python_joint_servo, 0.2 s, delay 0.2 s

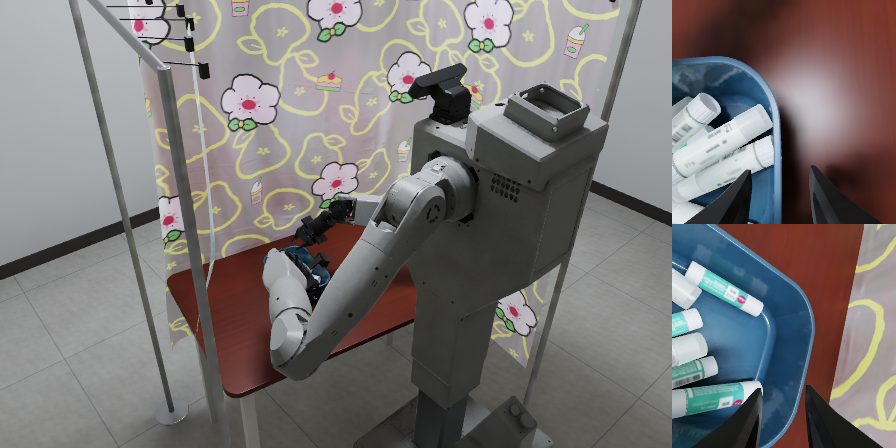R joints -27 -16 54 95 41 -28 46, 559 165 120, 47 54 -70, 77 14 62, 27. L joints -5 54 -23 -111 -9 6 63, 394 224 66, 5 -57 -82, -97 16 -16, 36. Camera -775 1082 1307, 64 -52 -56, -63 -77 0
right.servo_j([-0.463, -0.285, 0.946, 1.653, 0.710, -0.489, 0.805])
right.gripper.move(0.027)
left.servo_j([-0.085, 0.949, -0.395, -1.929, -0.161, 0.112, 1.100])
left.gripper.move(0.036)

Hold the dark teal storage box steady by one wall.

right.servo_j([-0.684, -0.245, 1.091, 1.494, 0.718, -0.216, 1.048])
left.servo_j([-0.080, 0.942, -0.399, -1.915, -0.170, 0.101, 1.094])
left.gripper.move(0.000)
